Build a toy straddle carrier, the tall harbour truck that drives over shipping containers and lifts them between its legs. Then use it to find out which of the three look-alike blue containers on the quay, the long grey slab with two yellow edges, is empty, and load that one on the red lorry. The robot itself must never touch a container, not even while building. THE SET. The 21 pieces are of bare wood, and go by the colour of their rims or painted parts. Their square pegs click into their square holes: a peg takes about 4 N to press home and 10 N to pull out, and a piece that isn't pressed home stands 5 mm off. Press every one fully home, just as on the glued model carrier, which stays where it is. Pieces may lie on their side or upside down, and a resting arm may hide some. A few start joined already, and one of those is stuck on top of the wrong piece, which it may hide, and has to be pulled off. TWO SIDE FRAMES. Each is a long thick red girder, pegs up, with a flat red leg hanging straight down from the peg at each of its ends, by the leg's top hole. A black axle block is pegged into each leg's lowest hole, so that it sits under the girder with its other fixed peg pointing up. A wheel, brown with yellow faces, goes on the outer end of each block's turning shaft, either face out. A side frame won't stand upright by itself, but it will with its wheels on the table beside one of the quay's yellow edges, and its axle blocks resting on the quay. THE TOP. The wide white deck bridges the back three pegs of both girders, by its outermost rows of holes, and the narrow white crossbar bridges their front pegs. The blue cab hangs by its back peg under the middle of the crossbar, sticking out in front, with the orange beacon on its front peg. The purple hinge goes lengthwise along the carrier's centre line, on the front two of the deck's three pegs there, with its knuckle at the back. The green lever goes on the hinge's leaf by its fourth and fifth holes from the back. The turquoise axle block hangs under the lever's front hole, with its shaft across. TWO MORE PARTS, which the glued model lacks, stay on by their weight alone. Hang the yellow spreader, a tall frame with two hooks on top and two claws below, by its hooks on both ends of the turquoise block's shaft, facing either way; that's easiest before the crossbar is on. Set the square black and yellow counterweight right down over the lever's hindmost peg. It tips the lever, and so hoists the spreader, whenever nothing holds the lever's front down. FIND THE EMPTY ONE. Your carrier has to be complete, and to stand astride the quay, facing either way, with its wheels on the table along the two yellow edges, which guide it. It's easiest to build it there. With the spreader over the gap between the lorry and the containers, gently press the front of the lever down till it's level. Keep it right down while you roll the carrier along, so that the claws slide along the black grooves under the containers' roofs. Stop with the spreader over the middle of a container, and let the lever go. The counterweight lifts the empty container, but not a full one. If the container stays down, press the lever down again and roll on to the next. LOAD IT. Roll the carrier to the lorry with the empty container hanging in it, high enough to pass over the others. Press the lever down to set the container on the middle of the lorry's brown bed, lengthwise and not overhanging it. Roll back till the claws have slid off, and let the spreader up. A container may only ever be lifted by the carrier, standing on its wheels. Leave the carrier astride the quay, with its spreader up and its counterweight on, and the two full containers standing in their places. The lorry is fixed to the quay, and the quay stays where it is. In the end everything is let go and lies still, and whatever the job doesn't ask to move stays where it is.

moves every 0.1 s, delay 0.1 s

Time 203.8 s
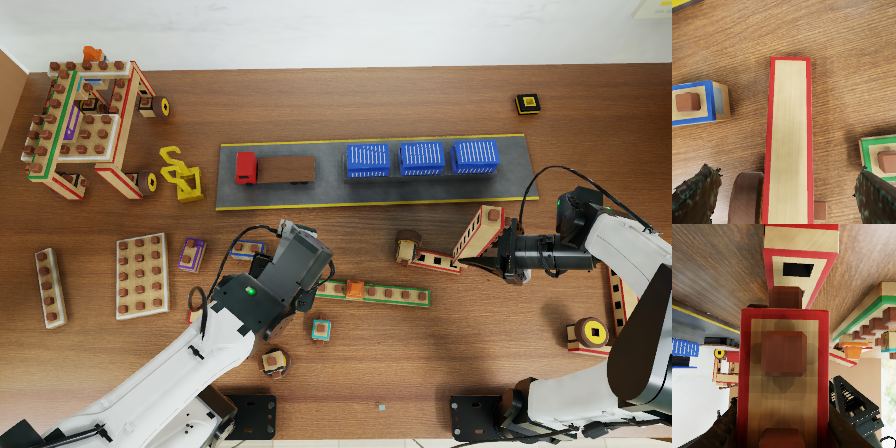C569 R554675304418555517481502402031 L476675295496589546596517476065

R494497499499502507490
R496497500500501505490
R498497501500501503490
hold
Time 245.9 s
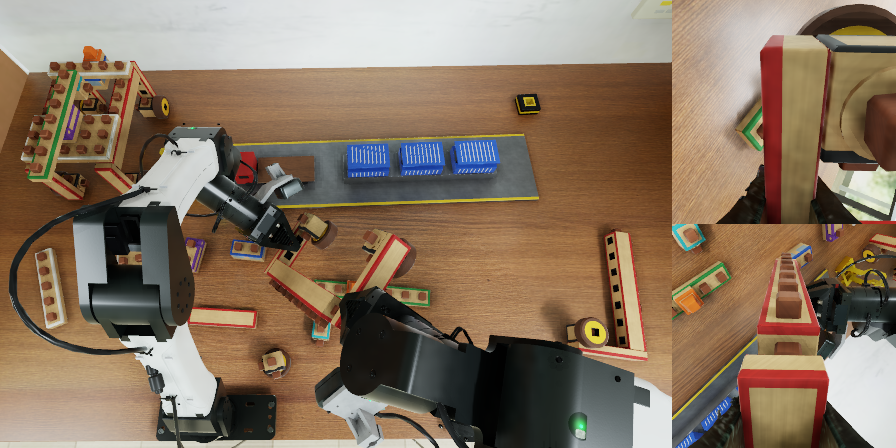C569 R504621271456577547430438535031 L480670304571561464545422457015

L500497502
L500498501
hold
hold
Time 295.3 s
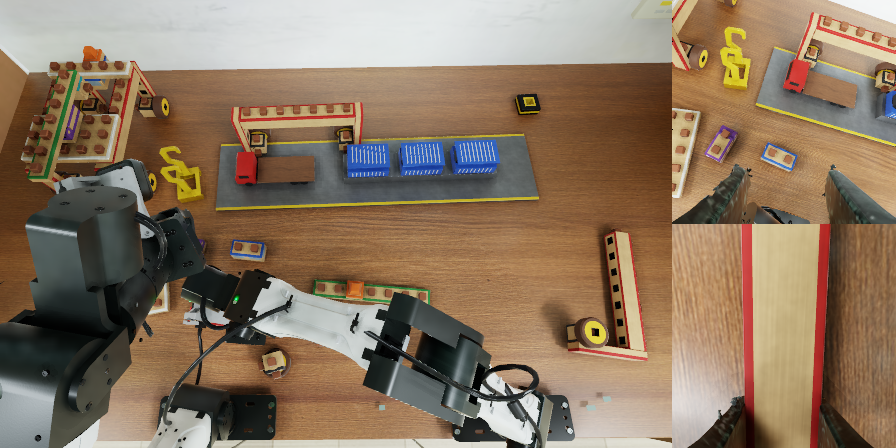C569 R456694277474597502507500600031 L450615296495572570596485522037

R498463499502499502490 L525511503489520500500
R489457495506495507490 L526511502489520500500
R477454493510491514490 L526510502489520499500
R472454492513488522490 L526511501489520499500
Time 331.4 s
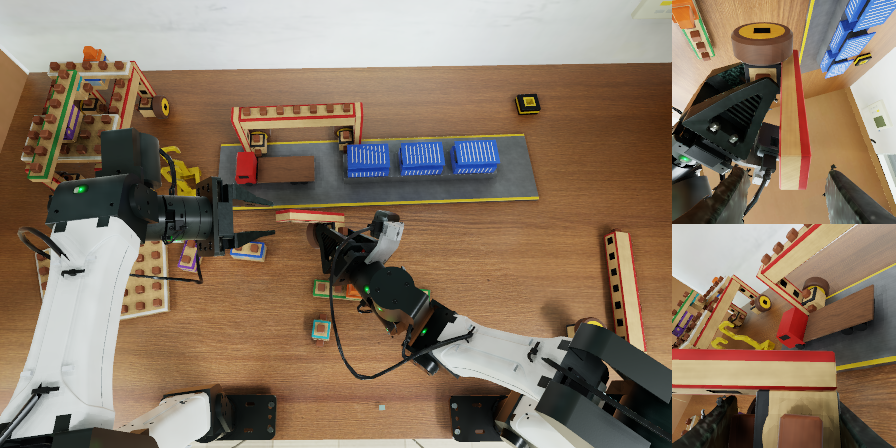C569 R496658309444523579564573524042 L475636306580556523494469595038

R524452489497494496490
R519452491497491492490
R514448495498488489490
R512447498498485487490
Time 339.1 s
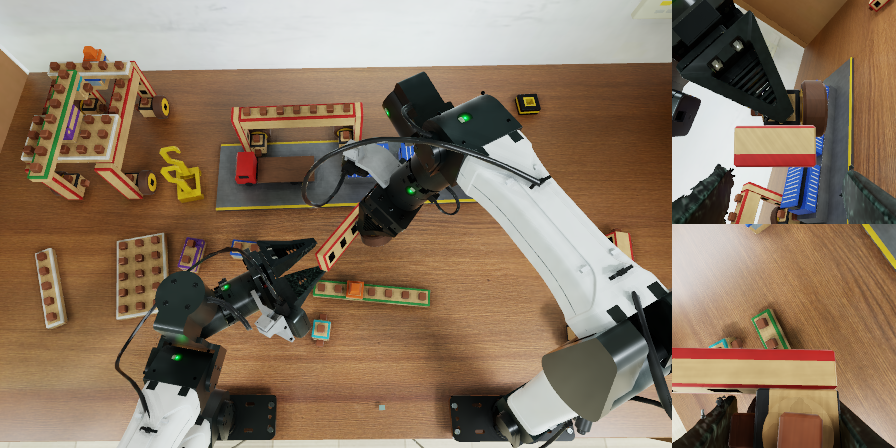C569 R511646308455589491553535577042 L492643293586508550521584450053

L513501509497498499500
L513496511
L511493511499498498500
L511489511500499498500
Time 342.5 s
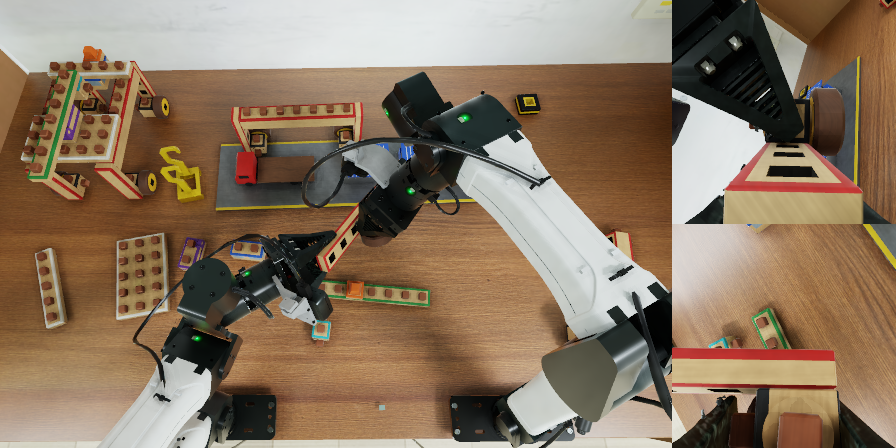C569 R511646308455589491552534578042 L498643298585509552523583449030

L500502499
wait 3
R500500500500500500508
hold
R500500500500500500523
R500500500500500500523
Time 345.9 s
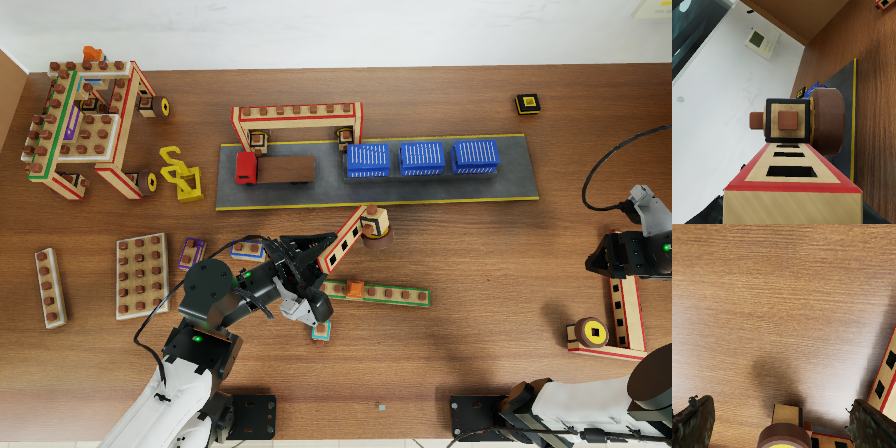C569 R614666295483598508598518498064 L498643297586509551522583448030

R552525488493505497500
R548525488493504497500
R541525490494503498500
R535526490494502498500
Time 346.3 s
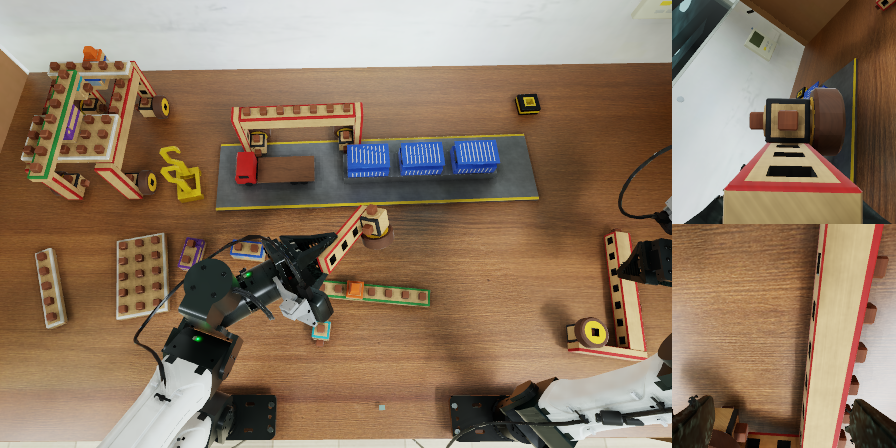C569 R632674292486599504598515488064 L498643297586509551522583448030

R518530491495500500500
R504533491495499501500
R499524493496499501500
R498516493496499502500
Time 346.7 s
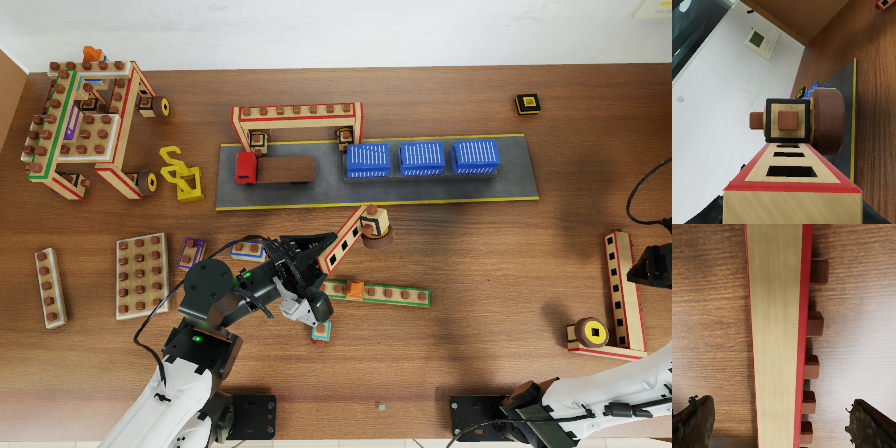C569 R637680292488599504598513486064 L498643297586509551522583448031

R499511494496499501500
R499511494497499501500
R500511494497499501500
R499511494497499501500
R499511494496499502500
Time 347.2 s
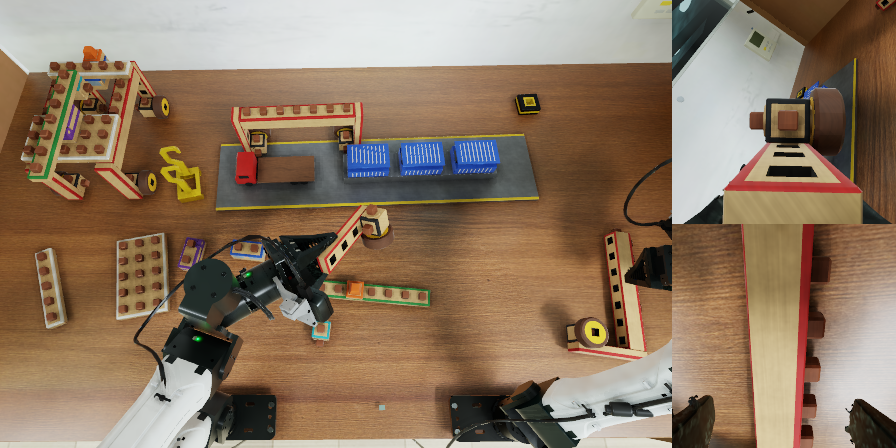C569 R637680292488599504598513486064 L498643297586509551522583448031

R498511494496499502500
R498509494497499501500
R499505495
R499503497
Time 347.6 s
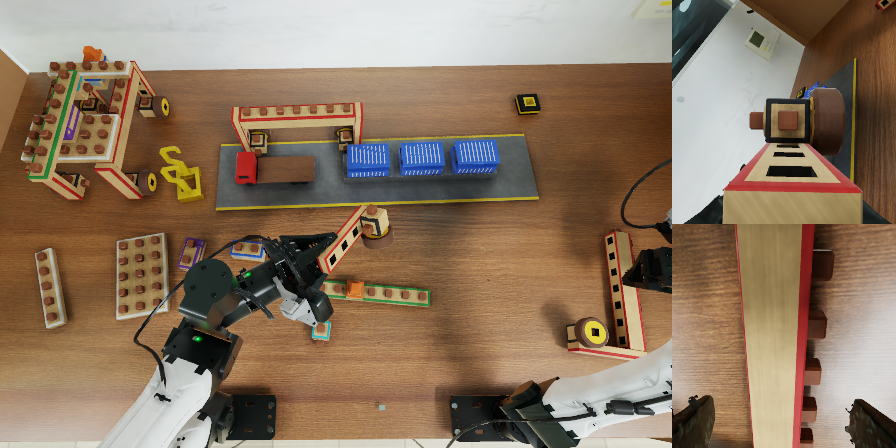C569 R637682291487599501598513487064 L498643297586509551522583448031

R499501498
R499501499
hold
hold
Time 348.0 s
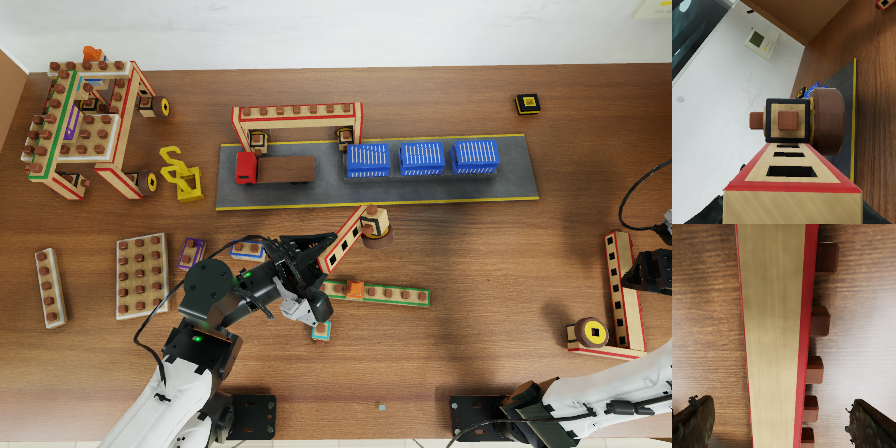C569 R637683290487599500598513487064 L498643297586509551522583448031

R499505498500500501500
R498511497500500503500
R498513497
R498513498501501503500
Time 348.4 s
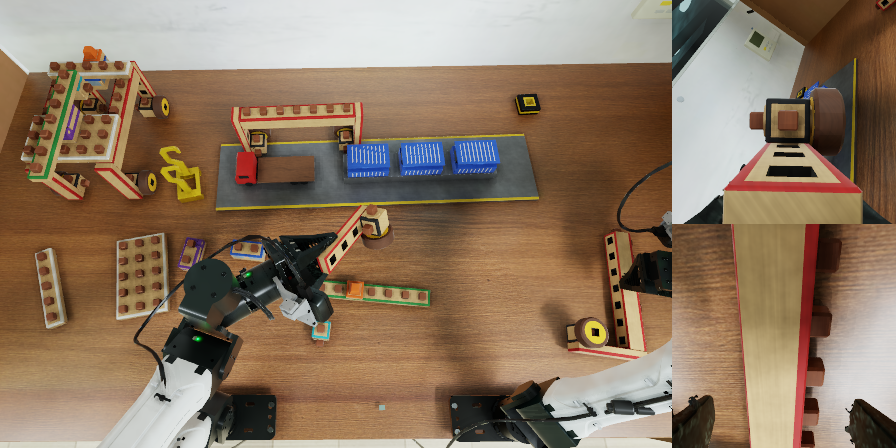C569 R637685289486599500598514487064 L498643297586509551522583448031

R496514500
R495515502
R494516503
R495515504501500502500
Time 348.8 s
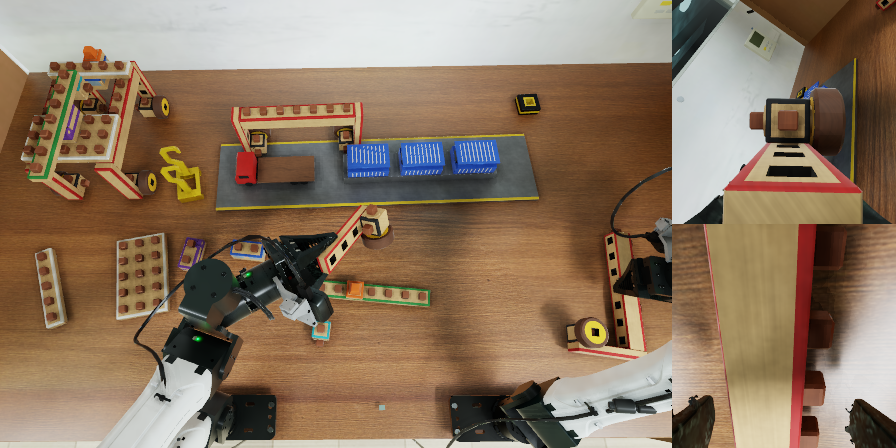C569 R636689289486599500598514487064 L498643297586509551522583448031

R496512505502500501500
R496510506
R496506506
R496503505
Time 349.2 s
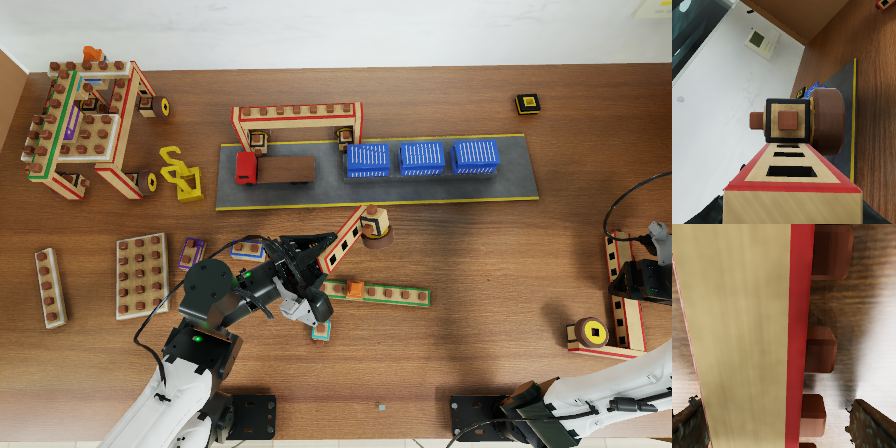C569 R637693289487599501598513487064 L498643297586509551522583448031

R496502505
R496501505
R496501505
R496501505
R497501504
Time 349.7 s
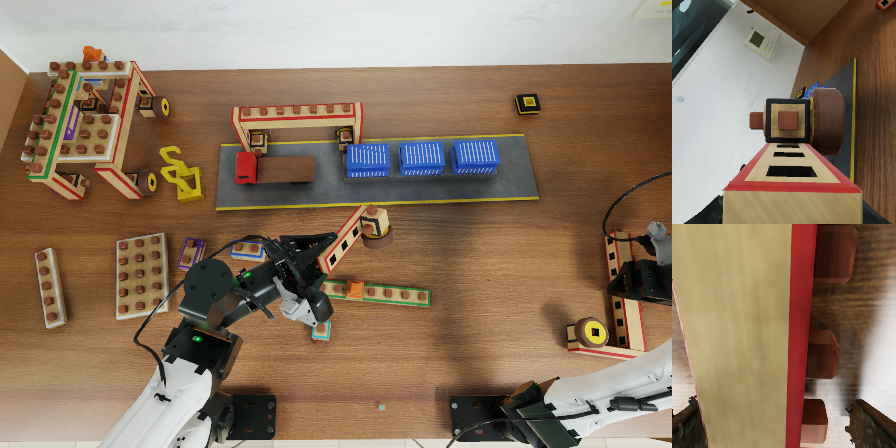C569 R636694289486599501598514487064 L498643297586509551522583448031

R498500503
R498500503
R499500502
R499500502
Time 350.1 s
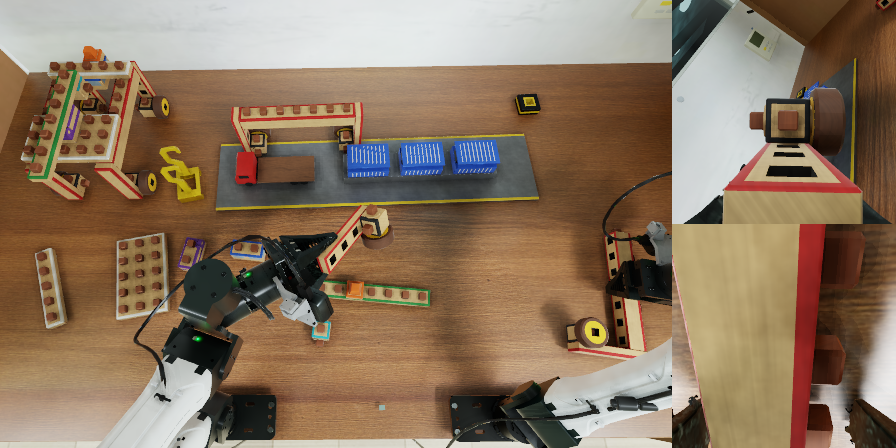C569 R636694290485599502598515487064 L498643297586509551522583448031

R499500502
R499500502
R499500502
R499500502
R499500502
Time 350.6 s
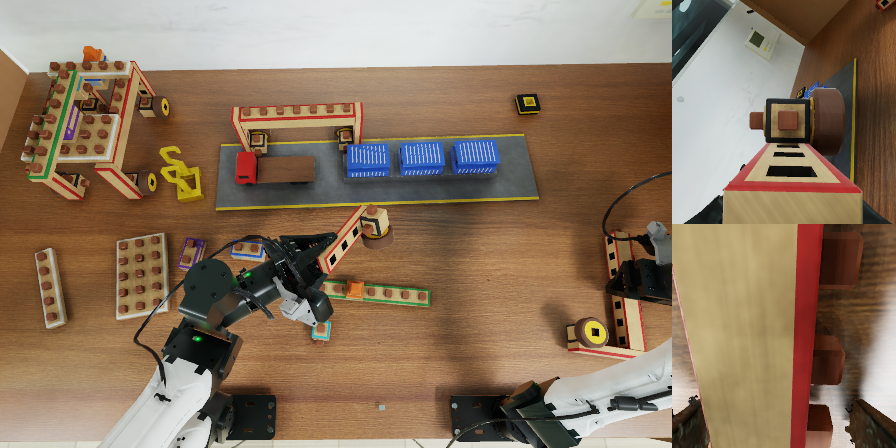C569 R636694290485599501598515486064 L498643297586509551522583448031

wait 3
R499500501501500500460
R499500501501500500460
R500500499500500500460
R501500498500500500460
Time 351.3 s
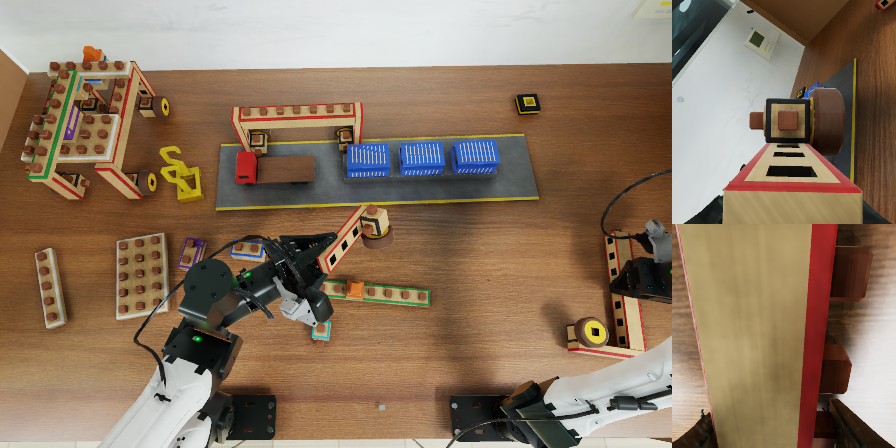C569 R636694291485599502598515487043 L498643297586509551522583448031

R501500498500500500460
R501500498500500500460
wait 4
R500481503502499498490 L497497501496499500490
R500462506504497496490 L494494502492497500490
R489455507507491491490 L494491504489496499490
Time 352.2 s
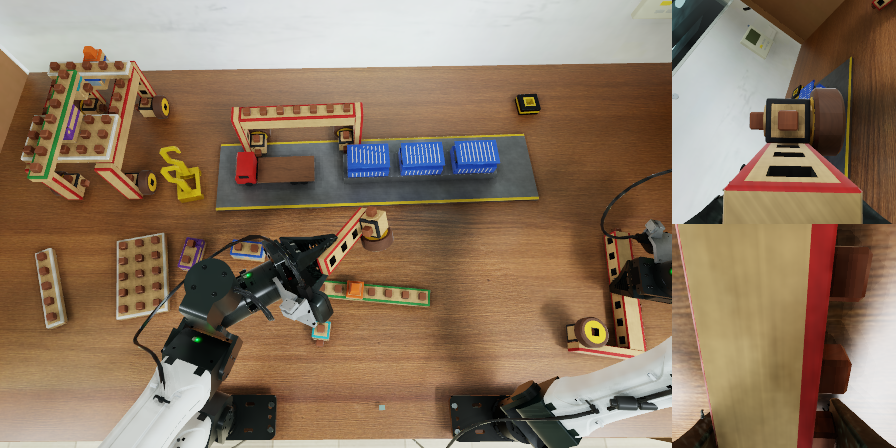C569 R635694290484599502598516487043 L498645297585512551521580444031

R481451510510485486490 L494484508490495499490
R471455512511480484490 L493486510489494499490
R468463511510478484490 L492488511488494499490
R469468509510478484490 L492491512487493499490
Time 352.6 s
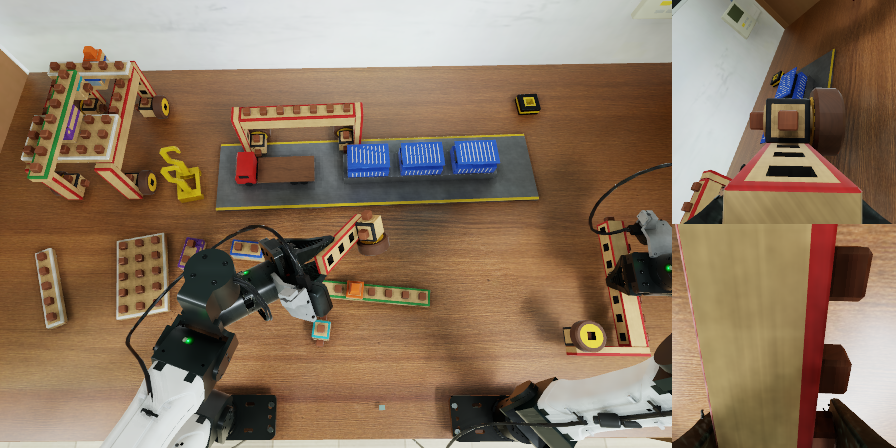C569 R625682293494599510600505505043 L497645297583523551523569431031

R470468507510478484490 L492494512486493500490
R471468507510478483490 L492493512486493500490
R471469508511477483490 L492493512486493500490
R472471508511477483490 L492492512486493500490
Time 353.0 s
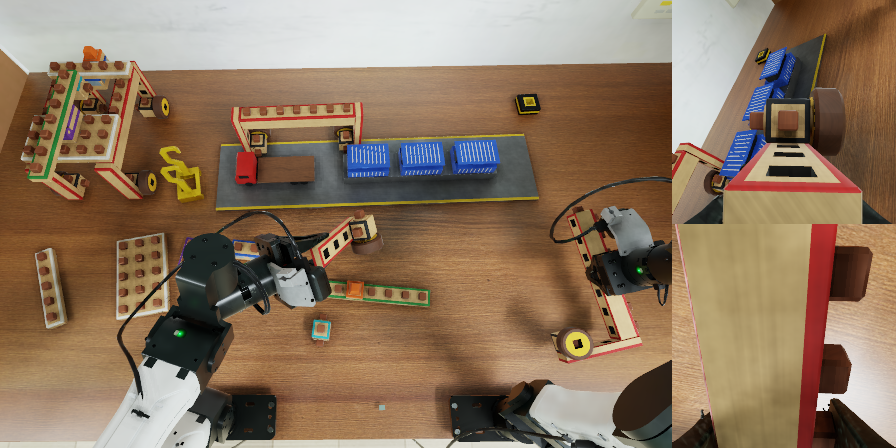C569 R614675295502598520596492525043 L495646298580533551526557422031

R472472508510477483490 L492492512486493500490
R473472508511478484490 L492491512487493500490
R473473507511479484490 L493492512487493500490
R473473507512479484490 L493492511487493500490
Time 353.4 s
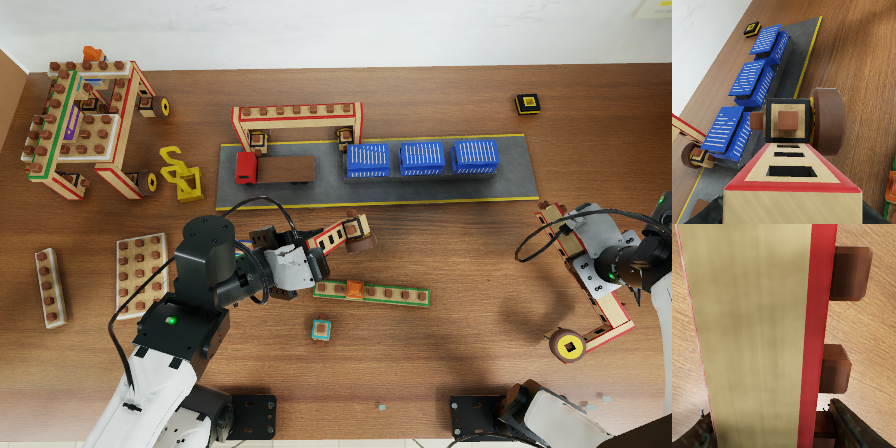C569 R602669298508594534585476547043 L493646299576543549530543415031

R472473508512478484490 L492493511487493500490
R471473509513477484490 L492493511487493500490
R470473509515476484490 L493493511487493500490
R468472509516476484490 L493493510486493500490
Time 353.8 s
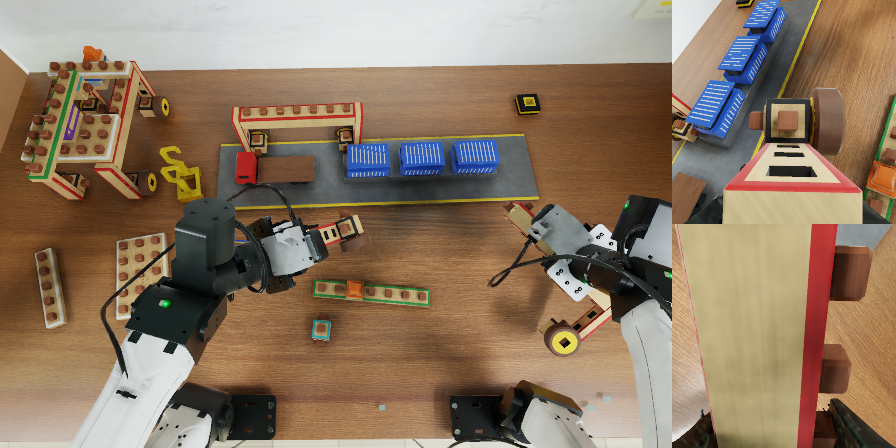C569 R590663301508587548567459562043 L491646301572552546535529411031

R466472509517475484490 L493494509486493500490
R463472510518475484490 L493494509487493500490
R462472510520474485490 L494495508487494500490
R459472510522474485490 L494495507486494501490
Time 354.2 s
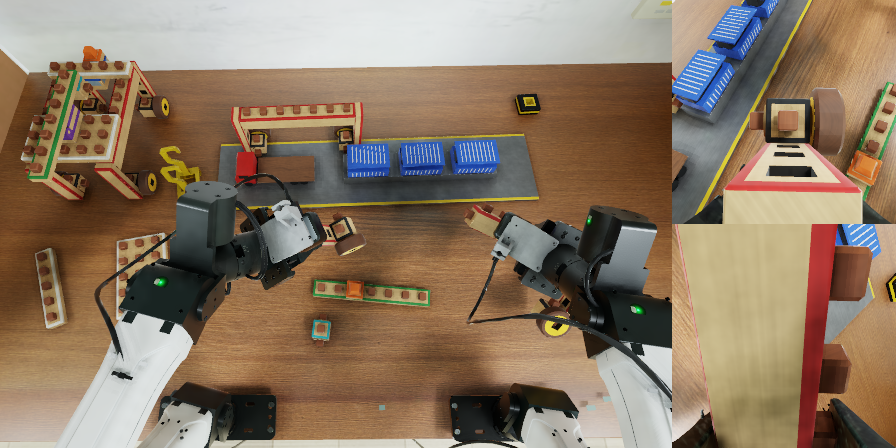C569 R576656305500576565540440569043 L490646301568561540541514410031

R457471510523474485490 L495496507486494501490
R454472510524474486490 L496497504486494501490
R454472511525476487490 L497498502486494502490
R455477511524478488490 L498500498485495503490
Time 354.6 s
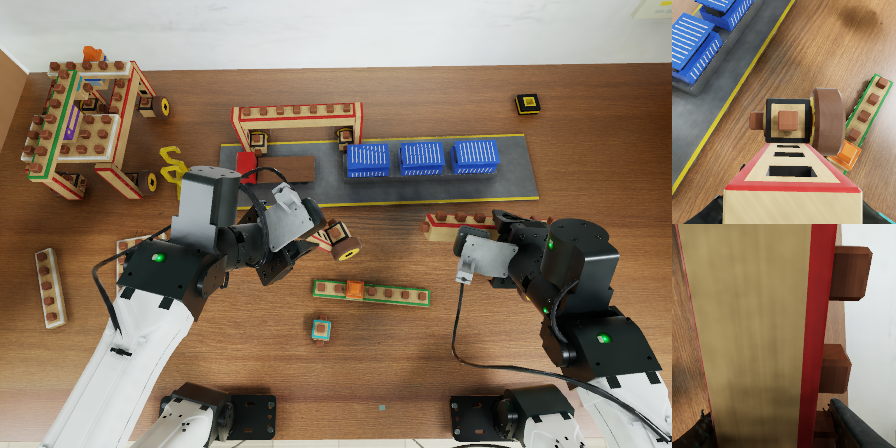C569 R558650309482558580511421560043 L488646301564570532546499411031

R456481511523481489490 L500501496486496503490
R460482510522484490490 L504508488486499504490
R463482510522487492490 L509514479487502505490
R469483509520490493490 L516510481490504505490
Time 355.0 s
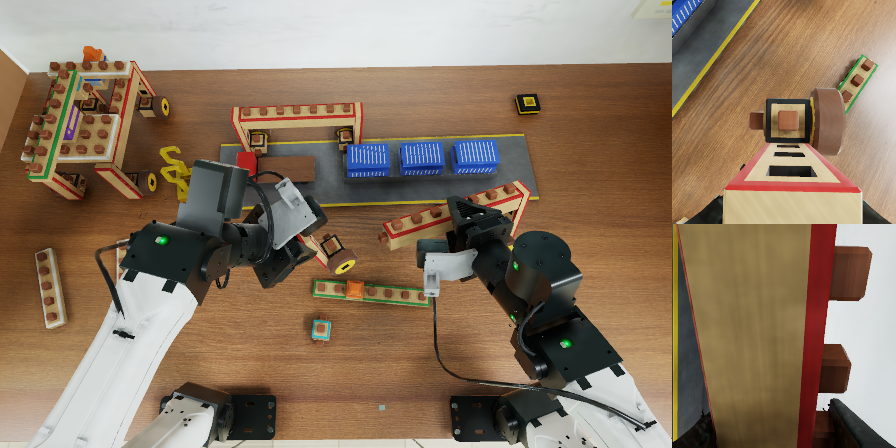C569 R541644313464538585493408538043 L488648297559578522549487414031

R472484509518492494490 L521505486493504504490
R477482508517494495490 L523501498495502503490
R480483507515496496490 L524496509
R490487505511499497490 L516495511
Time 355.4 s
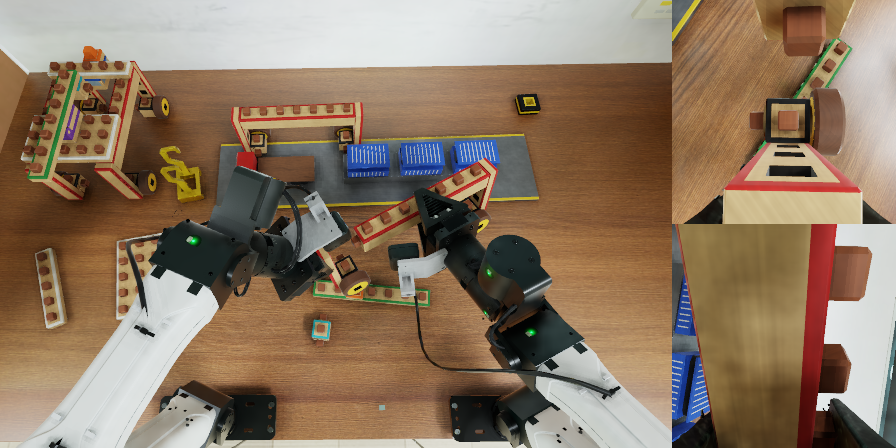C569 R529642316453524585485403519043 L495651292556582513545483413031

R498488504507502498490 L508496509
R503488504505504498490 L503496506
R504486504505504499490 L503495505
R504486504505504500490 L503496504
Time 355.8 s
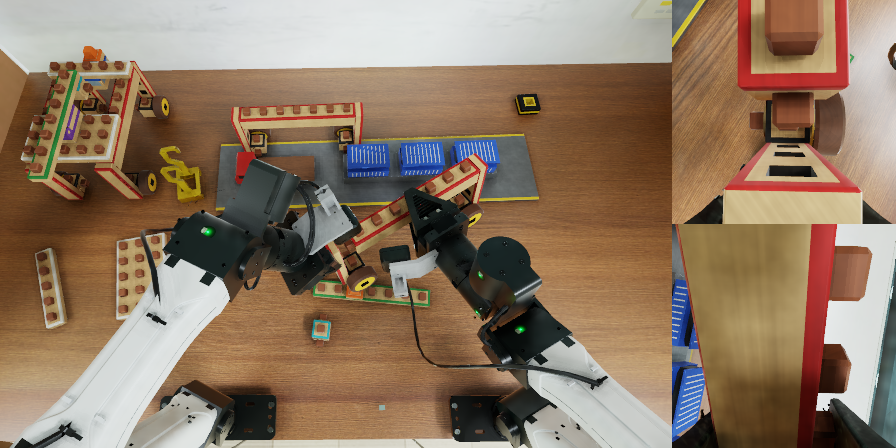C569 R527642316451522584483403515043 L497651293555582513547482414031

R504486504505504500490 L503496504
R503486503504503500490 L503497502
R502487502504502501490 L502498501
R501487502503501501490
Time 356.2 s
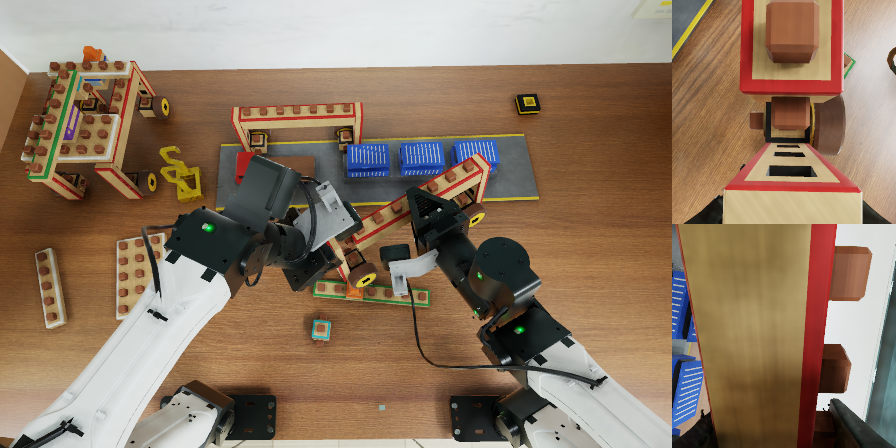C569 R528642316454522586482403515043 L497650295555582514547483413031

R500488501503500502490
R499489501503500502490
R499491501
R499493501
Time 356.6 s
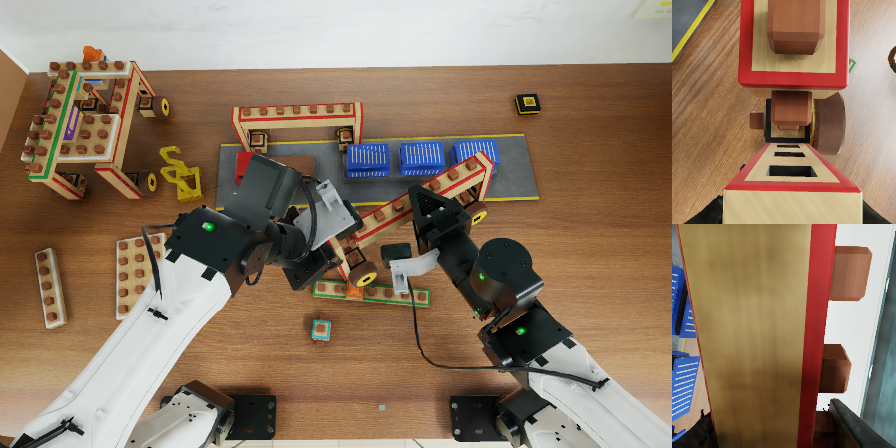C569 R528640317454520587482402513043 L497650295555582514547483413031

R499496501
hold
hold
hold
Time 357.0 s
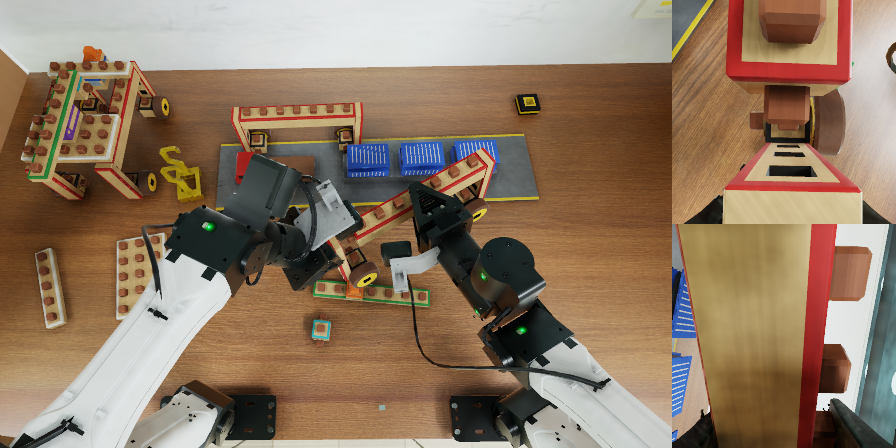C569 R528638317454518587483402511043 L498650295556582513547482413031

hold
L500502501502501501490
L499503502502501502490
L500503503
L502503503
L502502504
L503500505
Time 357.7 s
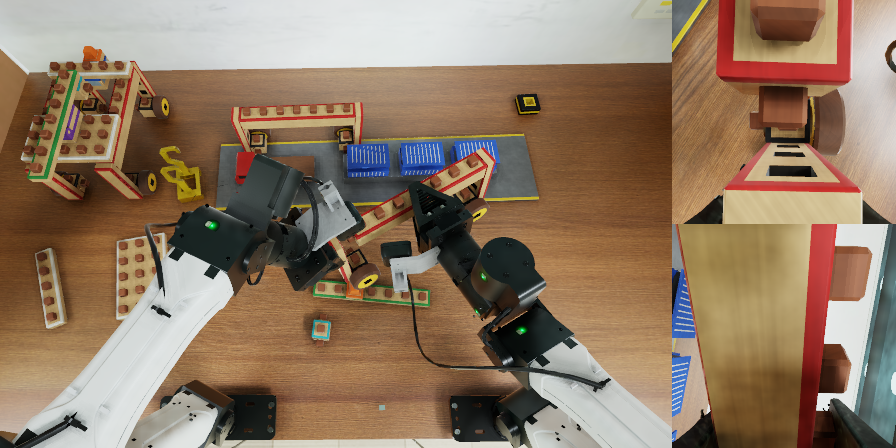C569 R528638317454518587483402511043 L498650294556582512546481413031

L503499506
L503499506
L502500506
L501500506
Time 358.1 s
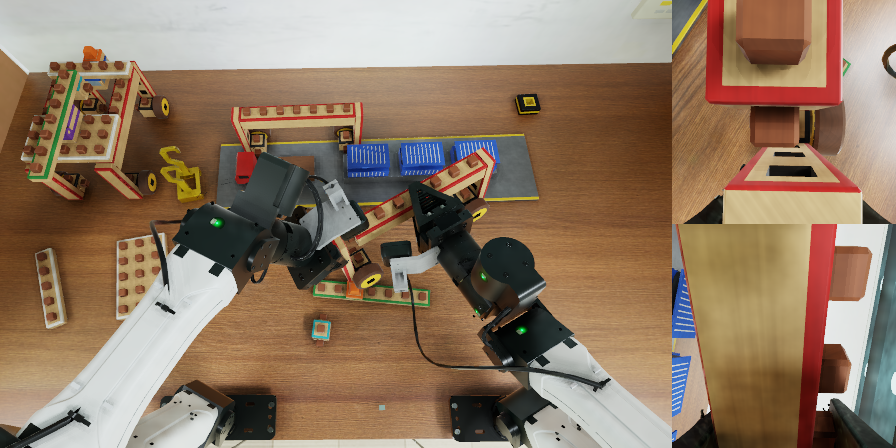C569 R528638317454518587483402511043 L500650295556582512545482412031

L500500505
L500500505
L501500505
L501500505
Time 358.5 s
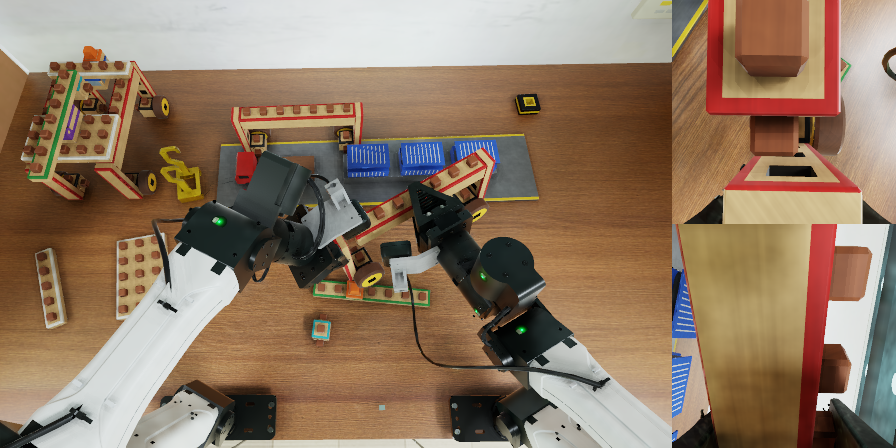C569 R528639317454518587483402511043 L500650295556582512545483412031

L501501504
L501501504
L500500504
L499500503
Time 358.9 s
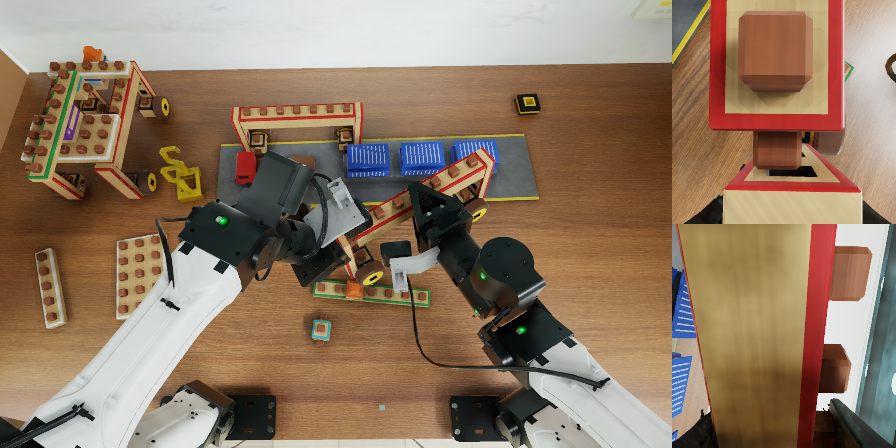C569 R528639317454518587483402512043 L500650296555582512545483412031

L499500503
L499500503
L499500502
hold
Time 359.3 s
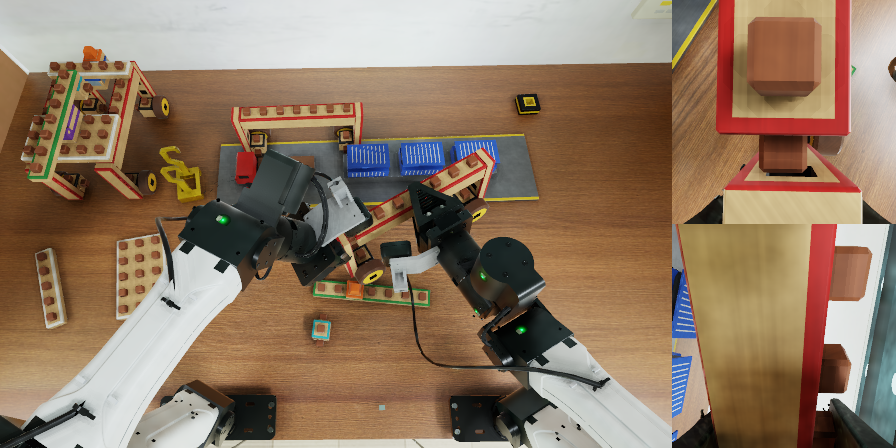C569 R528639317454518587483402512043 L500650296555583513546484413031

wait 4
R497500498499498500490 L501500501
R494501496499496500490 L501499503501500500490
R493500495499495500490 L501500504
R492500495499495501490 L500500504501499500490
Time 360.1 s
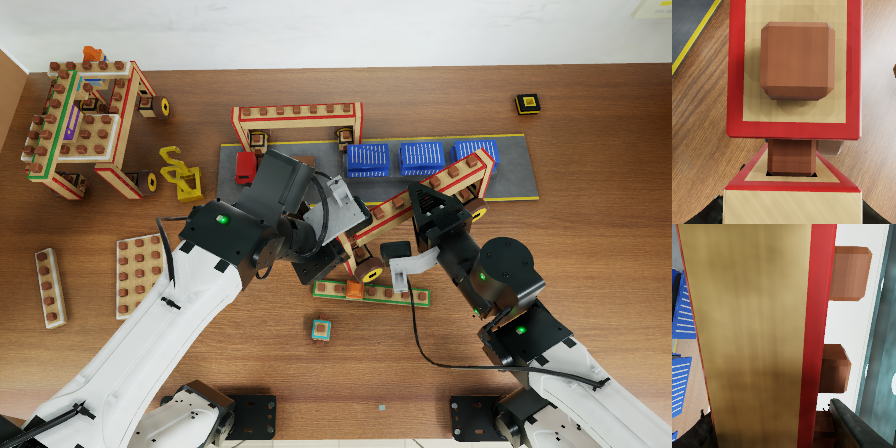C569 R527639317454518587483402511043 L500650297554583514546484413031

R492499495499495501490 L499500505501499501490
R492499495499494501490 L498501505
R492499495499494501490 L496501506501497502490
R492498494499494501490 L494502507501496502490
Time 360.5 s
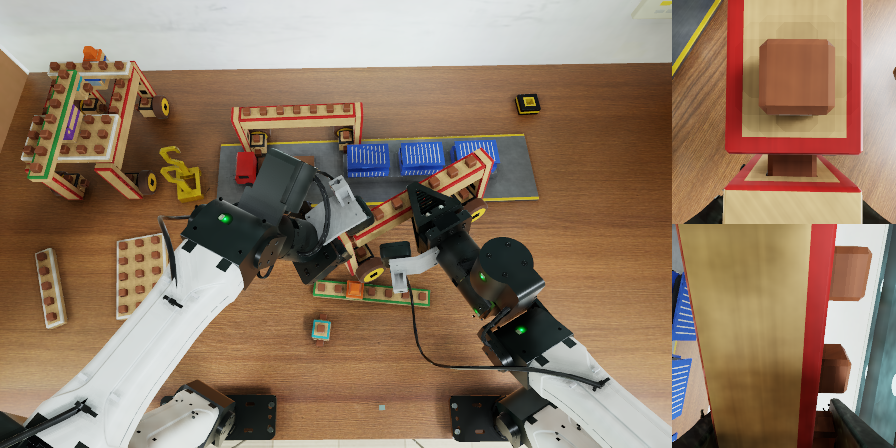C569 R527639317453518587483402511043 L501650297554583514546485412031

R492498495499495501490 L493503508501496502490
R492498495500495501490 L493503508502496503490
R494498496500496501490 L495502506501497502490
R495500497499497500490 L497501504501498501490
R499500499499499500490 L497500502500499500490
R502500501500501499490 L498500499
R502500501 L497501500
R502500501 L497501500
L497501501
L497501500
L497501500
L496501501
L497501500
L497501500
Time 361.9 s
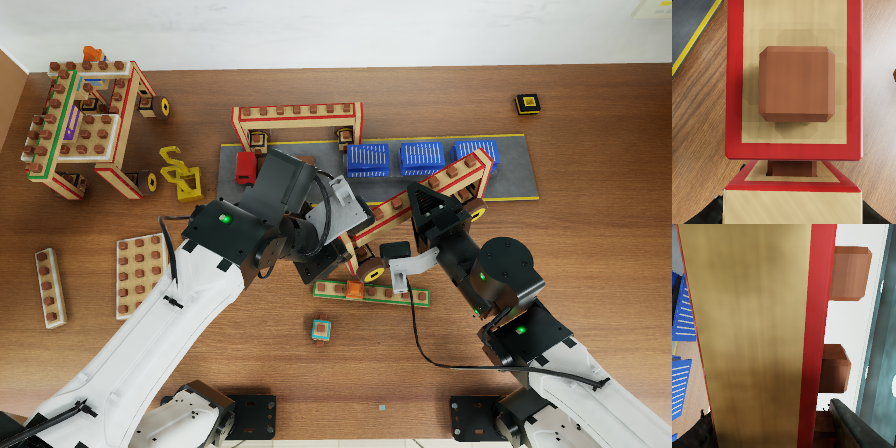C569 R527639317453518586483402512043 L501650297554583514546484413031

L497501499
L498501499
L498501499
L498501499
L498501499
L499501499
